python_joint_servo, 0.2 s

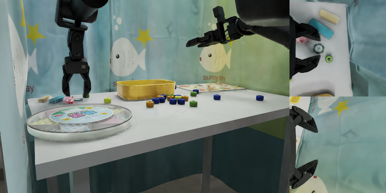R joints -1 -9 -1 -119 -9 41 7, 591 -225 219, 94 15 -29, 16 -99 -1, 92. L joints -48 37 -36 -57 40 66 -10, 568 395 16, 34 -6 -94, -17 -99 0, 51. Camera -363 626 194, 84 -50 -19, -51 -86 0
right.servo_j([-0.018, -0.156, -0.025, -2.075, -0.150, 0.716, 0.130])
right.gripper.move(0.092)
left.servo_j([-0.829, 0.648, -0.628, -0.997, 0.696, 1.144, -0.179])
left.gripper.move(0.051)

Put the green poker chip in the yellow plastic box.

left.servo_j([-0.831, 0.641, -0.635, -0.982, 0.690, 1.132, -0.186])
left.gripper.move(0.050)
